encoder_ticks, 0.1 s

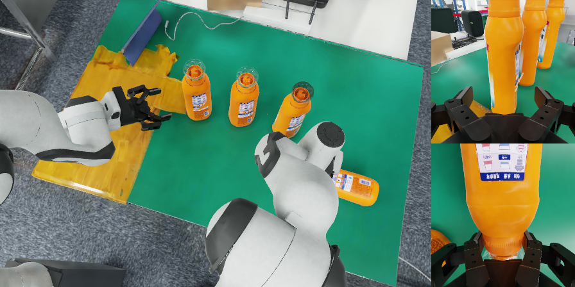R joints -28 30 7 -124 0 152 29, 525 -441 81, 0 6 -100, -100 9 0, 50. L joints -12 31 0 -124 -130 127 115, 615 2 163, 57 -75 -33, -80 -61 -1, 85. Camera 169 -266 1223, 32 7 -95, 23 -97 0
1726,2387,2131,643,2043,3776,2374,50,1909,2399,2051,639,574,3496,3354,85

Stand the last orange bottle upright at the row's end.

1597,2352,2218,720,2199,3606,2243,11,1909,2399,2051,639,574,3496,3354,85
